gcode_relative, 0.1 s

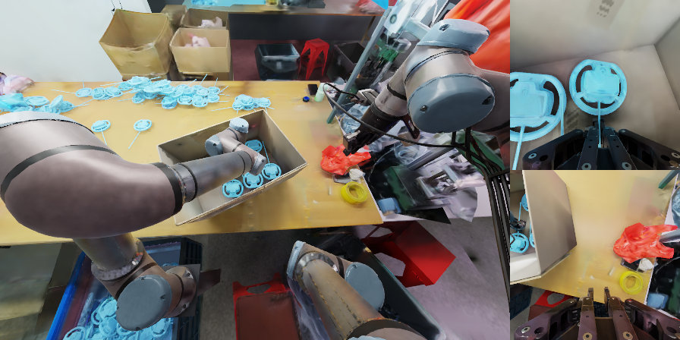R 380 -330 353, 0 0 -100, 24 -97 0, 20. L 481 102 25, -21 19 -96, -13 97 22, 4. Camera 75 18 755, 51 -5 -86, -5 -100 3

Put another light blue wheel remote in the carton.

T1 G91 G1 X0.0 Y0.0 Z0.0 A0.0 B0.0 C0.0 S19.5
T2 G91 G1 X0.0 Y0.0 Z0.0 A0.0 B0.0 C0.0 S20.2
